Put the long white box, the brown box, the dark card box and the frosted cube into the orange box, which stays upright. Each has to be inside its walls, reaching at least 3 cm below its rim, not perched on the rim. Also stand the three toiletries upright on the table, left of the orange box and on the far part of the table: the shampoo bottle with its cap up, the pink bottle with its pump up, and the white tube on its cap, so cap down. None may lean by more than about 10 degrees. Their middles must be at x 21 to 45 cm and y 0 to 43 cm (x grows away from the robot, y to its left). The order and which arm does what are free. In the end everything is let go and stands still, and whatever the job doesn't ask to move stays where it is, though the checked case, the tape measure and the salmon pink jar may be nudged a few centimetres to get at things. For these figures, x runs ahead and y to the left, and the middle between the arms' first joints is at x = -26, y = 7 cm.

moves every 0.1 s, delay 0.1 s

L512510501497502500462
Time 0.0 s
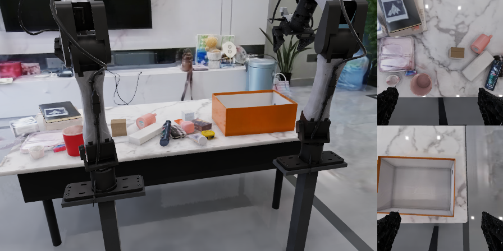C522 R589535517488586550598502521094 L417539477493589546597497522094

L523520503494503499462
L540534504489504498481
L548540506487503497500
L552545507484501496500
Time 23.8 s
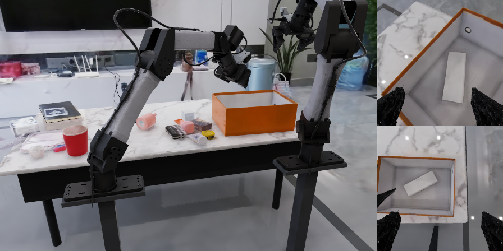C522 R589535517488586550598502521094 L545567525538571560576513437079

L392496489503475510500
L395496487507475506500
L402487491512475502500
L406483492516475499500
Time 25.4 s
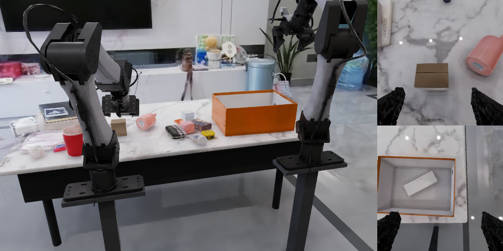C522 R589535517488586550598502521094 L435589496480567572598507520079

L496493498509501494500
L502489502508502497500
L500490501507501498500
L498491500506500499500
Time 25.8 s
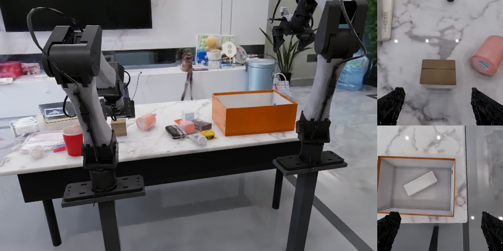C522 R589535517488586550598502521094 L434590495484566574598501520079

L497491499506499499500
L497493499505499499500
L498496499503500500500
hold
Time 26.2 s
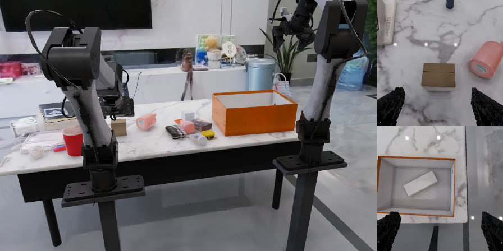C522 R589535517488586550598502521094 L433588495484562577598499520079

hold
hold
hold
L499515503
L499528508
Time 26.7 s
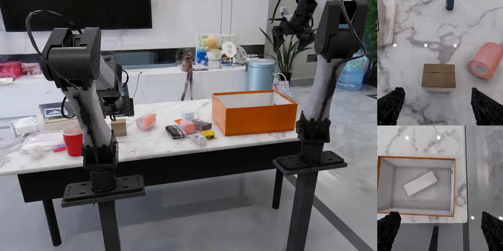C522 R589535517488586550598502521094 L433588495485561577598499520079

L497544518499501500500
L496551527
L496538532503502501500
L497523533506502501500
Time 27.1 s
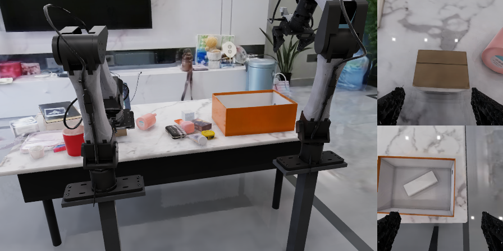C522 R589535517488586550598502521094 L432604498485566573598499521079

L499504526508502502500
L499496519507502502500
L500493514505502502500
L500497510502502502500
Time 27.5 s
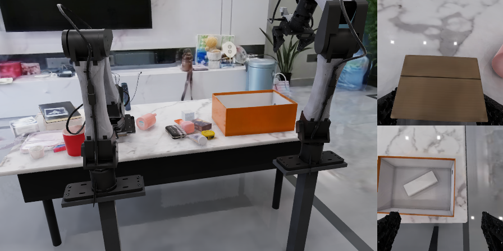C522 R589535517488586550598502521094 L431607503485562577598498521079

L500501507
L500502506
L500501505
L500499505
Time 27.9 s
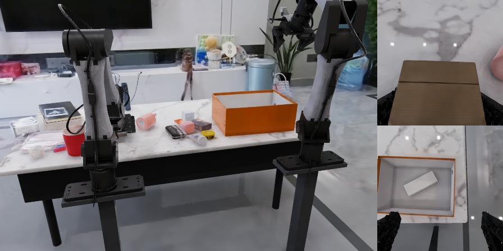C522 R589535517488586550598502521094 L431608504485562577598498520079

L500498504
hold
hold
hold
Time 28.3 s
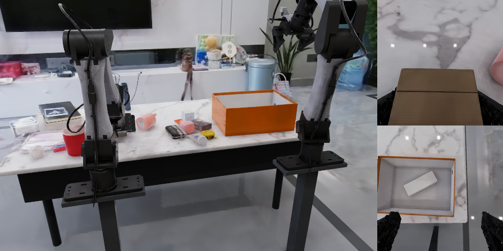C522 R589535517488586550598502521094 L431607505485561578598499519079

hold
L500501499499500500460
L500501499499500500460
L500501499499500500460
L500501499499500500460
